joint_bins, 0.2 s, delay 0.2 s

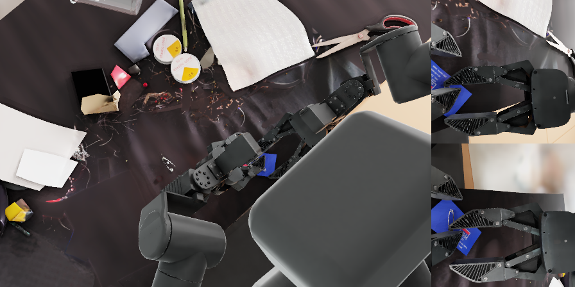R joints -22 -67 81 -109 -21 -10 22, 188 -75 17, -2 82 -57, 100 0 -4, 46. L joints 2 28 -50 -122 -26 41 -52, 223 -69 23, 1 -67 -74, -100 2 -4, 46. Camera 138 91 1028, 14 -11 -98, -60 -80 0

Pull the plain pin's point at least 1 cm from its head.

128 128 128 128 128 128 128 107 128 128 128 128 128 128 128 107
